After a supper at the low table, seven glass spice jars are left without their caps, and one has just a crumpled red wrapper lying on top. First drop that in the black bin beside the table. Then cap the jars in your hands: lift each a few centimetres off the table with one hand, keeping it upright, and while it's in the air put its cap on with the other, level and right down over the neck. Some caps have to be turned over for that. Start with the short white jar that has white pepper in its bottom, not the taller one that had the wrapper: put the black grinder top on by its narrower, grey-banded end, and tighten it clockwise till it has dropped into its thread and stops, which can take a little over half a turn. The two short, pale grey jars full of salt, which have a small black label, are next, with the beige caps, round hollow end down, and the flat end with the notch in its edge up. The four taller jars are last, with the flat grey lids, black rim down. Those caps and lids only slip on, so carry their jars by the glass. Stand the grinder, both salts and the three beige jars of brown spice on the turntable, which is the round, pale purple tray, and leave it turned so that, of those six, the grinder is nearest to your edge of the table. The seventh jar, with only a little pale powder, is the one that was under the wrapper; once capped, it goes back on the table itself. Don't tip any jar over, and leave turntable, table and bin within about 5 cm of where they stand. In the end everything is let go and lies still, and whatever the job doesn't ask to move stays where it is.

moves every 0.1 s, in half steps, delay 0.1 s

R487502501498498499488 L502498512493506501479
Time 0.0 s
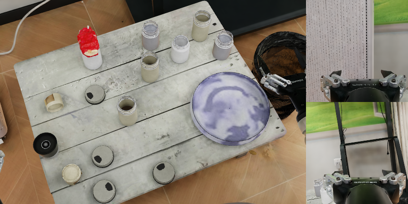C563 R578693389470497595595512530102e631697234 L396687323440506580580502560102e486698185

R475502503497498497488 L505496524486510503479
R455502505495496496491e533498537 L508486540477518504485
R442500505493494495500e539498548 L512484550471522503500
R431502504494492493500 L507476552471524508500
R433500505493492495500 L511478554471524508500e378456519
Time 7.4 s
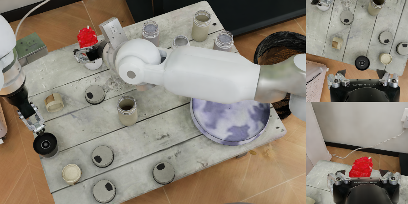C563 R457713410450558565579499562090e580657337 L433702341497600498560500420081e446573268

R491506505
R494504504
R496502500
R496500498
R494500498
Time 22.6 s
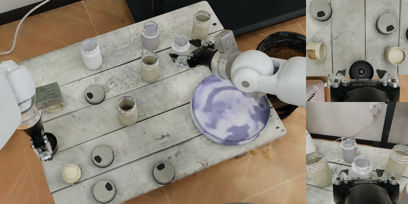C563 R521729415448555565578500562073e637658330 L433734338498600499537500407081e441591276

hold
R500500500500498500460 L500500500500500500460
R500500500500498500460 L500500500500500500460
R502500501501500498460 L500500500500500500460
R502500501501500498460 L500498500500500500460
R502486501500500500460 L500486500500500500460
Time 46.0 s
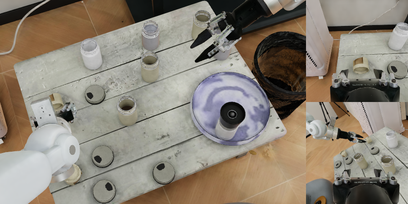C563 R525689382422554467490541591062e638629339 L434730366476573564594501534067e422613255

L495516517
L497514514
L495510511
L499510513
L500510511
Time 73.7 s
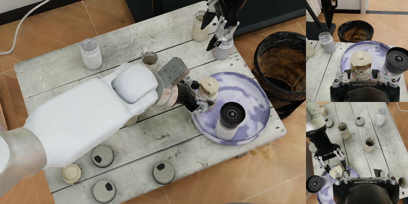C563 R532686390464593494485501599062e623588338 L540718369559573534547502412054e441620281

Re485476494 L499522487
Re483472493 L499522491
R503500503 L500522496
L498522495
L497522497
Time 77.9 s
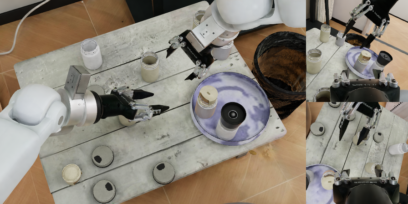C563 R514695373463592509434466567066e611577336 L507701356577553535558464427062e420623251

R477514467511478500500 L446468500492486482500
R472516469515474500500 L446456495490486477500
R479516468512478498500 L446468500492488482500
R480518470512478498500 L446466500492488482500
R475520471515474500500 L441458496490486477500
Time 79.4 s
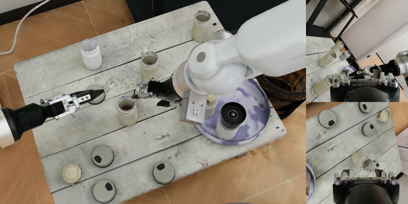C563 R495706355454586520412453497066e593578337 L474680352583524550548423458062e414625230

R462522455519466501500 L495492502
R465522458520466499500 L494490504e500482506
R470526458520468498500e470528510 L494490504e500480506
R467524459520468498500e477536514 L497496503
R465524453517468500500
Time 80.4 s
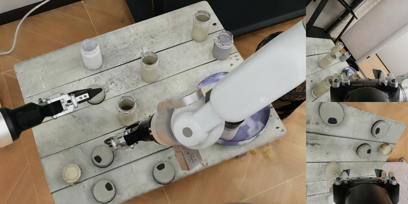C563 R478716337442579519432466435066e578588339 L473678352583523551548423457062e414623230

R464522462520468499500e471534503
R464522466522468500500e481542510
R464522462519470501500
R464522462519468501500
R465522464520468499500e476536501
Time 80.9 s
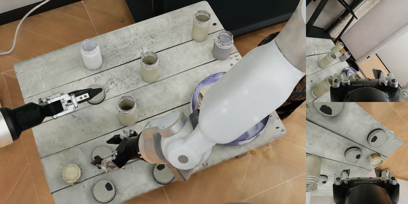C563 R469720328436575516455481413066e570595339 L473679352583523551548423457062e414621231

R480514481513482499500e507542516
R480510481508486501500 Le501486507
R476508479510482502500 Le501484509
R483508482508486501500e504532510
R488510487507488499500e517542516
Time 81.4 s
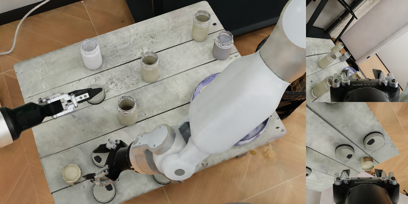C563 R463724322434574512475494403066e566601339 L473679352583523551548423457062e414620232

R486508488506490500500
R483502489506492502500
R487504488506492502500e514536512
R490506492506492500500e526546517
R490504492502496501500
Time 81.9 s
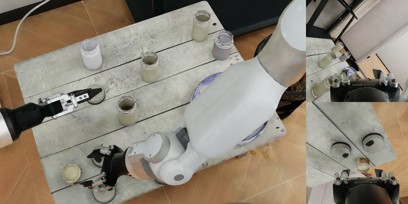C563 R460726319433573511483499401066e568608341 L473679352583523551548423457062e414619232

R486500492502494501500
R488502493504492502500e518534509 Le501486507
R491500494504494502500e520534510 Le501488507
hold
R497496501
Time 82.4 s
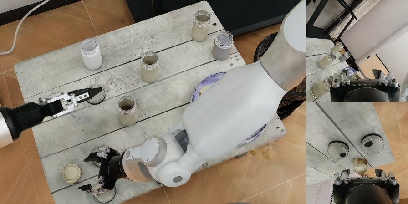C563 R458727318432573509488502401066e571615343 L473678352583523551548423457062e415618233

hold
hold
hold
hold
hold
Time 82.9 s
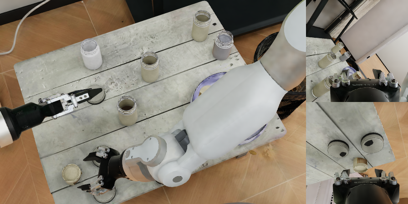C563 R458727318432573509488502401066e571616343 L473679352583523551548423457062e415618233

hold
R490508503
R483516506
R475526507e507558503
R475528507e514570503
R483520506
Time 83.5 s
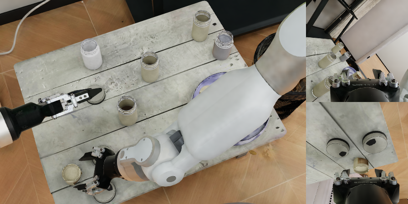C563 R454731319432573509489502401066e571622343 L473679352583523551548423457062e415618233

R483514504
R484514502e507544499
R486514498e515552500
R489512500
R490512503
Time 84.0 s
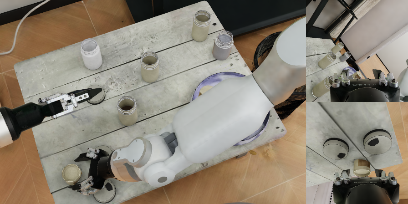C563 R451733320432573509488502401066e573632343 L473679352583523551548423457062e415618233

R490510503e508534497
R490510498e510540496
R489510500
R495508502
R498502499e503512499
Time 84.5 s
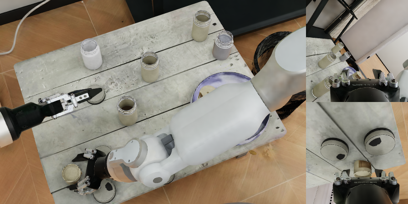C563 R449736321432573510487502401066e574638342 L473679352583523551548423457062e415618233

R499500497e503510499
hold
hold
hold
R500502500500502500460
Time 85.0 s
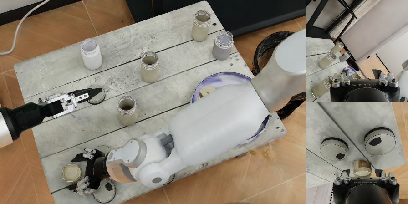C563 R449736320432573510488502401066e575639342 L473679352583523551548423457062e415618233

R500500500500502500460
R499500497498500499460
R499498497500500500460e516526498
R499484502500500500460e522526500
R501472498497502501460
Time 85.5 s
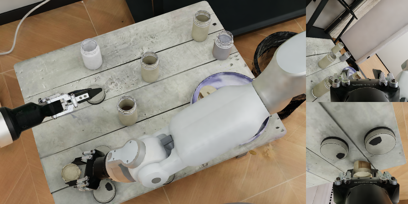C563 R449735320432573510487502401046e577640342 L473679352583523551548423457062e415618233

R513452512492504503490
R530444523486508503490
R532450532488508504490e566498514 Le501488507
R536454530485508505490e572506510 Le501488507
R544458531479512504490
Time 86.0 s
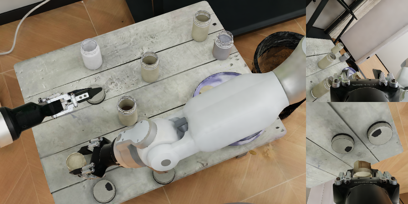C563 R455724325431572506482490402046e588639345 L473678352583523551548423457062e415617233

R551456540479514504490
R531470525488508504490
R531470525488508504490
R539464527481510503490
R549454544481512505490
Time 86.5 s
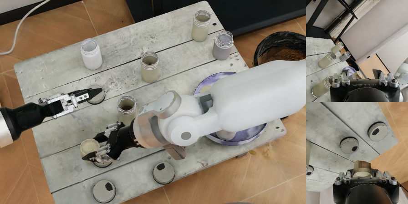C563 R464717331429571501473475407046e602638346 L473679352583523551548423457062e415616234

R529468529490506504490
R532472528488508504490
R541466527480512502490
R535472531486510503490
R530474527487508506490e546508488
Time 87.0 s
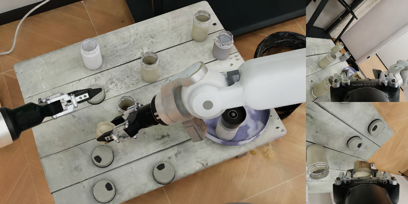C563 R473708340427568498465459416046e617636345 L473679352583523551548423457062e415616234

R535476525481510505490 Le501490507
R545476538474516505490 Le501488507
R545478538472518506490
R546484540472518506490
R547488538470520505490
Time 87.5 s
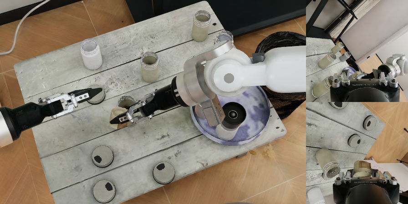C563 R483703346422562492458439433046e629636341 L473678352583523551548423457062e415615235

R545492538469520507490
R544494535469520507490
R542500534468520504490 L511502505
R538498533467518506490 L523506512
R538500533469518507490 L540514518
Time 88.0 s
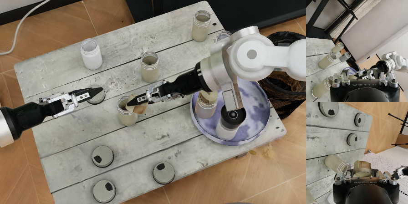C563 R492700353417554488453420463046e639637337 L475679353583523551548423457062e415615236

R540504534470520505490 L549518522
R540504529467520506490 L554518522
R540502529467518506490 L554518522
R541504532467518506490 L554520522
R539502531469520507490 L554520522
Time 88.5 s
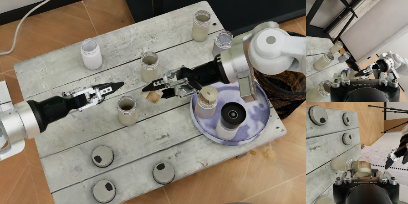C563 R500700360412546488454411494046e645638333 L485683359583523551548423457062e417617242

R540502529470520505490 L554518522e507526525
R538502528470518505490 L553518524e508528523
R540502529469518507490e523512481 L553516524
R540504529467518506490e523512479 L553516524
R541504527467518506490 L551518523
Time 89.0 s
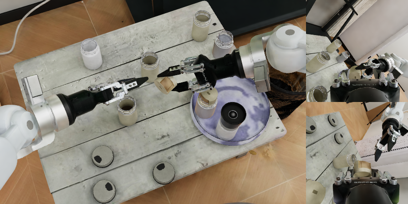C563 R508699367408537492462412528046e651639329 L498688365583523551548423457062e419622249

R538502528469520507490 L551520523
R541504527470520505490 L550520525
R541504527468518504490 L549518524e515528528
R540504529467518506490 L543516522e513528520
R539504527469518507490 L537514519
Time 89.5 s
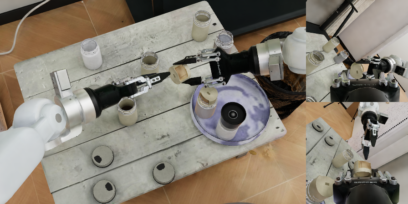C563 R517699375405530499475424560046e655640325 L511692371583523551548423457062e423626257

R540506525470518505490 L533512515
R535504521474516505490 L525510512
R525506512484508502490 L514506508
R520506508487506501490e509510489 L510506508
R520502510486508503490e510512487 L510504508
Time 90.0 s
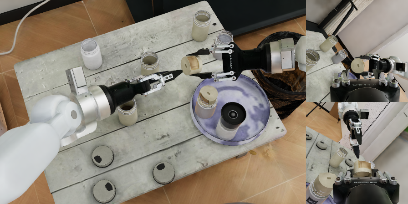C563 R524699380404526505488439578046e658639323 L517694373583523550548423457062e426629261

R517500511488508504490 L510504506
R515500510490506503490 L509504506
R514500508491506501490 L509504506
R514500508493504501490 L507504505
R513498505493504501490 L505502504
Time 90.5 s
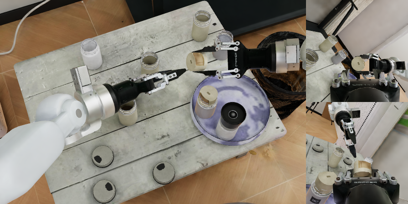C563 R527699383404525509495448586046e660640321 L520695375583523550548423457062e427630263

R512498507492504503490
R509498504
hold
hold
hold
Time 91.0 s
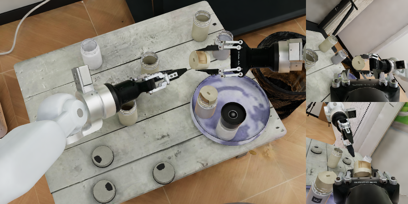C563 R529699384403524510498452588046e660640320 L520695375583523551548423457062e427630263

hold
hold
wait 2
L510504508
L520506515
L534510522499500502500
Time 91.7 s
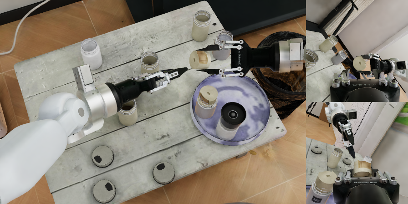C563 R529699384403524510497451587046e660640320 L522696376583523551548423457062e428631265

L538512528
L527508519
L522508515
L521508517
L521504513
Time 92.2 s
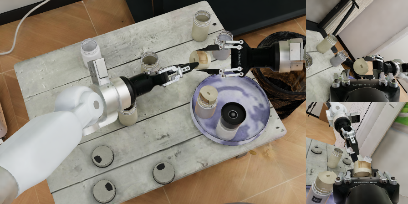C563 R529699384403524510497451587046e660640320 L528698381583524551548423458062e432633270

L515504510
L513506512
L516504509e507516505
L512504507e506516502
L510504506
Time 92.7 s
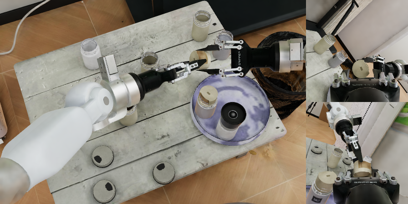C563 R529699384403524510497451587046e660640320 L533699384583524551548423458062e435635273

L510504506
L510504506
L510504506
L507504503
hold
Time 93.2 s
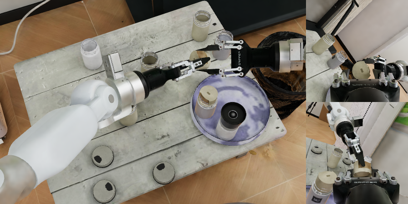C563 R529699384403524510497451587046e660640320 L535700386583524551548423457062e437637274

hold
hold
hold
L501500498499500502460
L501500498499500502460
L501498498500502500460
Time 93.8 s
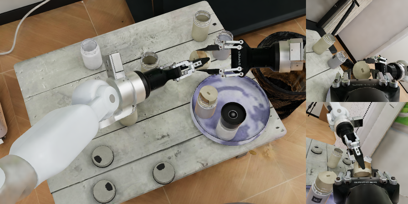C563 R529699384403524510497451587046e660640320 L535700386583525551549424458046e437637275

L498500499500500500460
L498500499499500502460
L498502499499500502460
hold
hold
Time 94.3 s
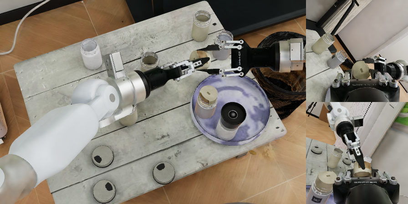C563 R529699384403524510497451587046e660640320 L535700386583525551549424458046e437637275

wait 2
R498500499500500500517 L500500500
R498500499500500500517
R512496498501500498515
R523492496500500500506
R543490496 L494498498500496506490
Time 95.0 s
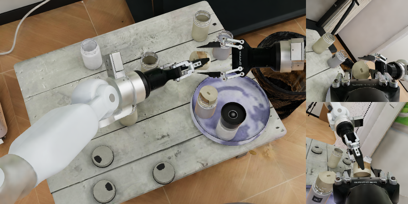C563 R530699384403524510497451587061e661640320 L535700386583525550549424458046e436636274

R552488495 L491498494497492512490
R555498507 L490492487494490519490
R553504519498502499500 L490492481492488525490
R544516535497502497500 L492488477494488526490
R538522544497502497500 L493490475494488526490
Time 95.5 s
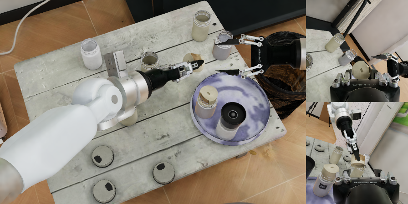C563 R542698385404524510497452588062e665637316 L530702384571542556565432467046e432629271

R530522549494504498500e486526507 L493492475493488527490
R530524549493504497500e486528507 L492490477493488527490e491470490
R529522551486508492500 L492490477494488526490e494476493
R529524551481510488500 L494490478494488526490
R527516550480510490500 L493488480493488527490
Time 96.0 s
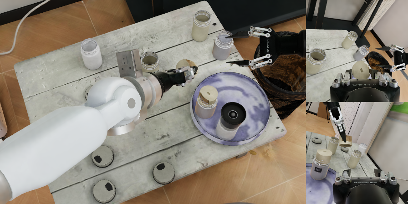C563 R550705396406531511498461592062e662641318 L525702379550562561584450482046e430620269

R527518550480510490500 L495488481493488527490
R530520549477512488500 L495492481494488526490
R526518547475512488500 L495494481494488526490e519480523
R516510530486506492500 L501494487496494516490
R513508527488506493500 L505492487496494516490
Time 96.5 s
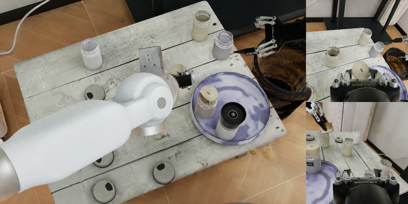C563 R557709408410543513504480598062e658641323 L520701375526575561596471495046e434612273

R516514524482508491500 L491496485494490521490
R511508520488506493500 L503492488497494514490
R508506516490504494500 L499494491497494514490
R509510515490504494500 L493498491496492516490
R507506516491504496500e486510507 L501496492497494514490
